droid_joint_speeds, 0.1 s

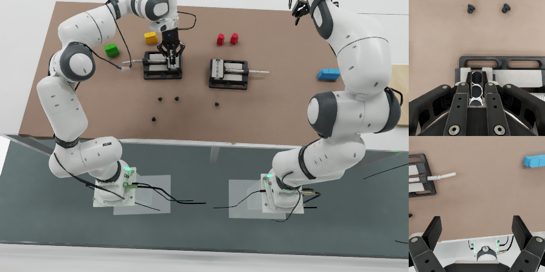R joints 0 -2 -1 -92 -1 86 7, 527 -405 353, -8 -1 -100, -12 -99 2, 88. L joints 16 48 -59 -83 22 88 135, 526 146 79, -47 -4 -88, -7 100 0, 18. Camera -206 -27 1177, 31 0 -95, 4 -100 1

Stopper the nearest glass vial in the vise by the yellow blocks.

[0.00, 0.00, 0.00, 0.00, 0.00, 0.00, 0.00, 0.00, 0.00, 0.00, 0.01, -0.01, 0.00, 0.01, 0.00, 1.00]
